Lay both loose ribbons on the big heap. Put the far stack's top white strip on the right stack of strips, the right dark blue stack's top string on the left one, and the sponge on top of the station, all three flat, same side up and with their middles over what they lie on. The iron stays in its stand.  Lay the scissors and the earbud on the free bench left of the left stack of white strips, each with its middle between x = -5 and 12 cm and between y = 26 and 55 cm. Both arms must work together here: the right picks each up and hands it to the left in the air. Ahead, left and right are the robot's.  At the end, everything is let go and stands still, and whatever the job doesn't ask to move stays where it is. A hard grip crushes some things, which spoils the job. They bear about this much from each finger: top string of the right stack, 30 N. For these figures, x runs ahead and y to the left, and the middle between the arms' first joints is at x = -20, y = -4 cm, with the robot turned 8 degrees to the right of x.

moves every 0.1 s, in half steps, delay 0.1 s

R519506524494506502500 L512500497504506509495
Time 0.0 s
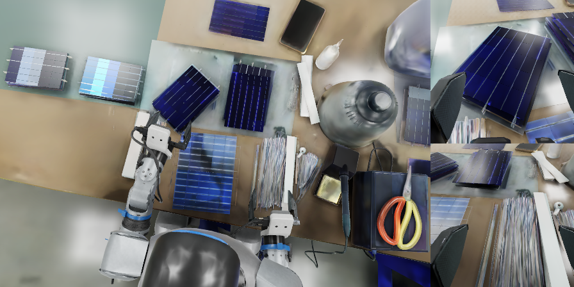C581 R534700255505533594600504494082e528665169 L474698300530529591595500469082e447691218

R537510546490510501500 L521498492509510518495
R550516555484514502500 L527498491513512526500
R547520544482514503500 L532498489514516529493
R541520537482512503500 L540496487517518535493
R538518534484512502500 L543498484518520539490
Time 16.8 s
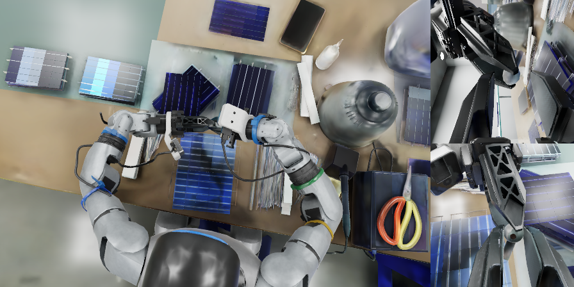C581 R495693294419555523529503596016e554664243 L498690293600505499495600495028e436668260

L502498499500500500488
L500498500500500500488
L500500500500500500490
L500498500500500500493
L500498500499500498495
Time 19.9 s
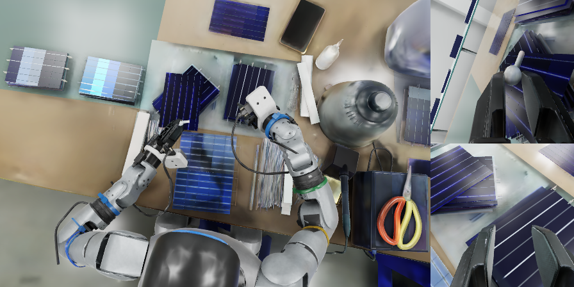C581 R517699312452557566580498560032e554669239 L477697296556516581535584459014e422676227

R524510512500520500500 L451514496476462488500
R524510512500520500500 L445516494476464486500
R523512510500520500500 L442516490477464481500
R525510510500520500500 L435516490476466479500
R527510509500518500500 L433512491477466477500
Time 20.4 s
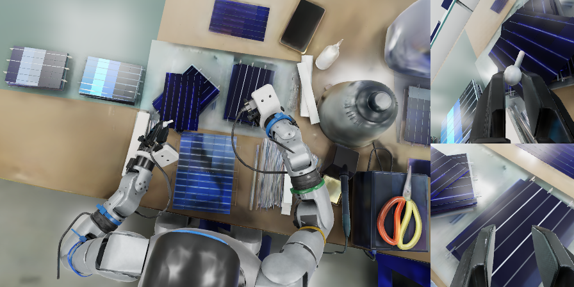C581 R522701315462557573588498547032e553671239 L465700296534526590556571458014e423677220

R527510509499518498500 L427512490477468477500
R527512507499518498500 L425512489477470475500
R528512505500520500500 L420514488476470473500
R530512505498520501500 L421512490478470473500
R532512504498520501500 L418516488478470473500
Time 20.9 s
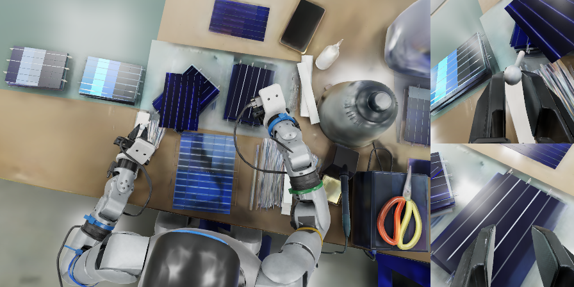C581 R529703317474557578594498533032e551672238 L449702294517538591580548465014e424676213

R532512504500518500500 L416518487476470473500
R533512502500518500500 L415520485474468474500
R533510502500518500500 L415520485474468474500
R535510499500518500500 L415522483474468474500
R537512499498518501500 L413520483474468474500
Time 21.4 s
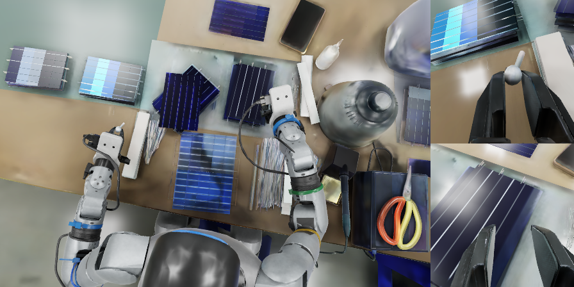C581 R536705317484558580598499521032e551674237 L434704293508548587594527477014e424676212

R536512497498518501500 L413520483474468474500
R536512497498518501500 L412520482473468474500
R536512495501518502500 L421532483476472477500
R538512496501518502500 L430542485478476481500
R538510496501518502500 L453554487485484489500
